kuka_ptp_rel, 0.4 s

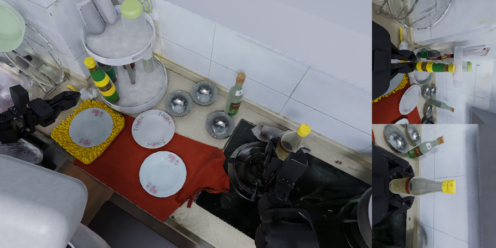R joints -25 -66 37 -107 -76 12 -27, 617 -347 168, 92 5 -39, 4 -100 -2, 61. L joints 28 113 -42 -127 72 -54 33, 411 374 151, 92 -13 -37, -14 -99 0, 0. Camera 175 -227 974, 37 22 -90, 52 -86 0

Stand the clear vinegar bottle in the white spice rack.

R: PTP_REL {A1 -1.82, A2 4.32, A3 1.79, A4 -0.84, A5 2.43, A6 1.20, A7 0.00}
R: GRIP(20.6)
